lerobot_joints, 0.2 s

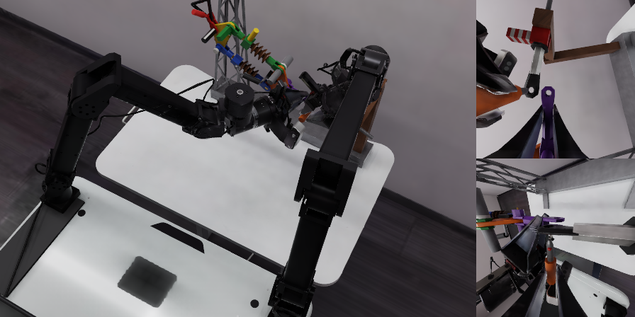R joints 7 105 110 -89 -37 11, 340 -166 313, 2 61 -80, -5 -79 -61, 14. L joints -54 114 75 35 -22 98, 404 -130 290, 84 -53 -10, 0 18 -98, 15. Camera -399 -397 1233, 51 27 -82, 48 -88 0
{"right_j1.pos": 6.7, "right_j2.pos": 104.6, "right_j3.pos": 110.4, "right_j4.pos": -88.9, "right_j5.pos": -36.7, "right_j6.pos": 11.4, "right_grip.pos": 16, "left_j1.pos": -53.8, "left_j2.pos": 114.0, "left_j3.pos": 74.6, "left_j4.pos": 35.5, "left_j5.pos": -21.5, "left_j6.pos": 98.5, "left_grip.pos": 17}

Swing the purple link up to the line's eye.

{"right_j1.pos": 6.7, "right_j2.pos": 104.6, "right_j3.pos": 110.4, "right_j4.pos": -88.9, "right_j5.pos": -36.7, "right_j6.pos": 11.4, "right_grip.pos": 0, "left_j1.pos": -53.9, "left_j2.pos": 114.0, "left_j3.pos": 75.1, "left_j4.pos": 35.3, "left_j5.pos": -21.5, "left_j6.pos": 98.5, "left_grip.pos": 0}
